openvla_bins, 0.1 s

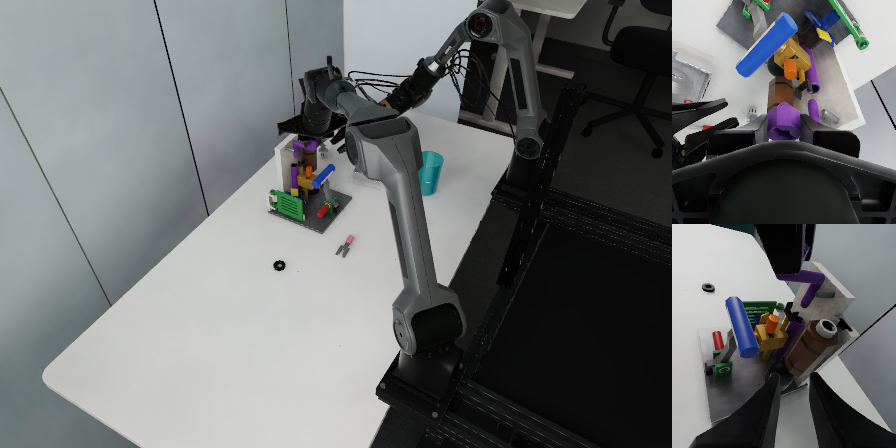R 8 -198 1250, -82 57 6, -52 -79 31, 23. L -54 -193 1157, -14 32 94, -97 16 -20, 27. Camera 851, 0 -73 -69

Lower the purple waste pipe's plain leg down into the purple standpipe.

128 128 128 128 128 128 59 127 131 130 128 128 128 0
